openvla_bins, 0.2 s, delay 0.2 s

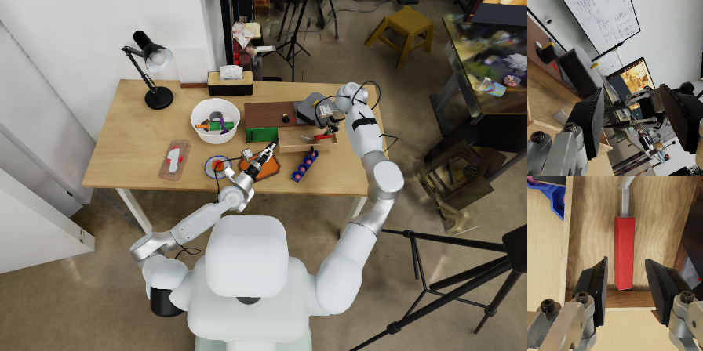R 269 -195 1392, -12 27 96, -25 -94 23, 32. L 47 -137 1265, 57 -76 30, 30 -15 -94, 43. Camera 1243, 2 -50 -87

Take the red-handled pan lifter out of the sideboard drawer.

128 128 128 128 128 128 85 127 128 127 128 128 128 110
